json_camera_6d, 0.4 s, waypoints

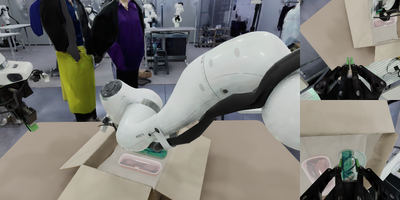R -48 177 817, 18 62 77, 33 -77 54, 46. L -370 84 623, 15 77 62, 86 22 -47, 7. Camera 565, -2 -90 -44
{"right": {"position": [-0.048, 0.177, 0.817], "rotation": [-0.926, -0.154, 0.346, 0.331, -0.773, 0.542], "gripper": 0.046}, "left": {"position": [-0.370, 0.084, 0.623], "rotation": [0.495, -0.599, 0.629, 0.856, 0.215, -0.469], "gripper": 0.007}}

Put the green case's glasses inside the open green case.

{"right": {"position": [-0.048, 0.176, 0.817], "rotation": [-0.924, -0.156, 0.349, 0.335, -0.771, 0.542], "gripper": 0.060}, "left": {"position": [-0.371, 0.084, 0.623], "rotation": [0.494, -0.600, 0.629, 0.857, 0.215, -0.468], "gripper": 0.007}}
